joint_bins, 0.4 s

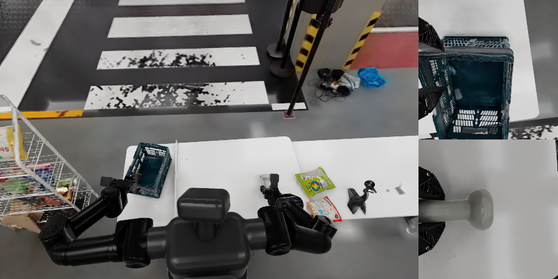R joints 1 -53 32 -89 -70 15 -24, 409 -401 45, 61 -8 -79, -13 -99 0, 29. L joints 0 83 -26 -124 164 -23 38, 423 361 235, 46 -10 -88, 85 -23 47, 50. Camera -190 -1 1524, 56 -4 -83, -8 -100 -1

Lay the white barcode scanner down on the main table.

125 134 131 138 133 126 133 0 128 128 128 128 128 128 128 137
